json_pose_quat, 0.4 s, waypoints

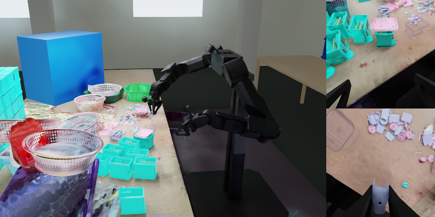R 429 -121 97, 17 15 -97, 59 -81 -2, 22. L 315 304 155, 73 -38 -57, -46 -89 0, 99. Camera 567 1784 823, -10 -93 -34, -99 11 0
{"right": {"position": [0.429, -0.121, 0.097], "rotation": [0.045, -0.945, -0.308, -0.103], "gripper": 0.022}, "left": {"position": [0.315, 0.304, 0.155], "rotation": [0.111, 0.860, -0.210, 0.452], "gripper": 0.099}}

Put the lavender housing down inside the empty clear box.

{"right": {"position": [0.448, -0.041, 0.098], "rotation": [0.076, -0.851, -0.509, -0.107], "gripper": 0.005}}
